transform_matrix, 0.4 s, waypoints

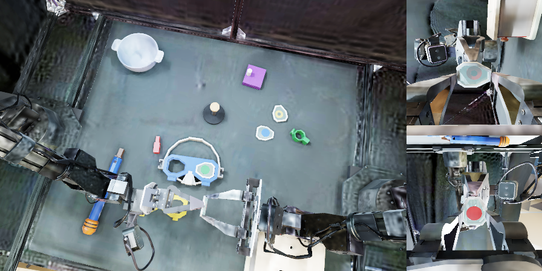R -98 -26 163, -1 100 -1, -100 -1 0, 33. L -97 -3 160, 1 -100 0, 1 0 -100, 49. Camera -101 -10 727, 26 5 -96, 21 -98 1
right matrix: -0.001 -1.000 -0.012 -0.098 -0.013 -0.012 1.000 -0.026 -1.000 0.001 -0.013 0.163; gripper: 0.033
left matrix: -1.000 0.005 0.008 -0.097 -0.008 0.004 -1.000 -0.003 -0.005 -1.000 -0.004 0.160; gripper: 0.049

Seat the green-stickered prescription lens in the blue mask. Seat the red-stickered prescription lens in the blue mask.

right matrix: -0.001 -1.000 -0.012 -0.097 -0.011 -0.012 1.000 -0.024 -1.000 0.001 -0.011 0.164; gripper: 0.000
left matrix: -1.000 0.005 0.006 -0.096 -0.006 0.002 -1.000 -0.004 -0.005 -1.000 -0.002 0.160; gripper: 0.012
